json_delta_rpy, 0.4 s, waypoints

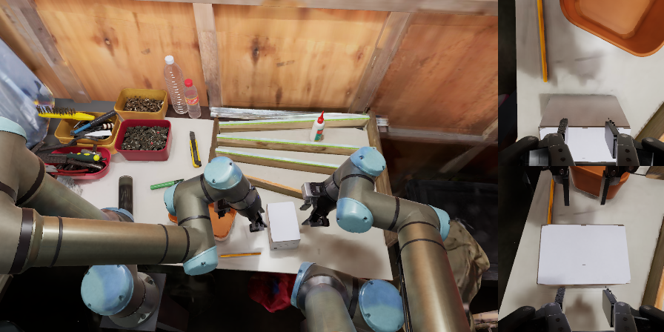R 259 -175 130, -5 33 -94, 99 15 0, 44. L 240 -40 129, 5 -34 -94, 99 15 0, 44. Camera -120 -18 1007, 53 3 -85, 6 -100 1

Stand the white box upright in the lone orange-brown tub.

{"right": {"position": {"x": 1.8, "y": 5.0, "z": -42.1}, "rotation": {"roll": 0.6, "pitch": 0.1, "yaw": 0.0}}, "left": {"position": {"x": 0.9, "y": -9.7, "z": -43.3}, "rotation": {"roll": 0.2, "pitch": 0.1, "yaw": 0.0}, "grip": 0.51}}
